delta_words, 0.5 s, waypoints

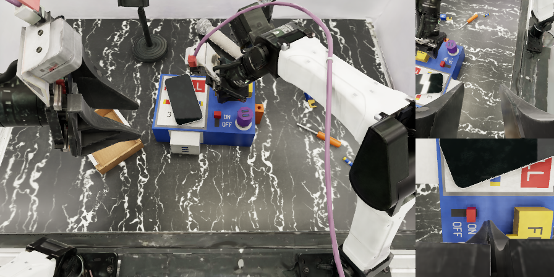R 31 583 379, -61 79 8, 7 -5 100, 0. L -104 336 189, 93 31 18, 20 -3 -98, 42. Camera 717, 0 91 42, 100 0 0

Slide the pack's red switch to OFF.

R left 6 down 10 tipnear 2 tipleft 3 L right 0 tipaway 0 open 1
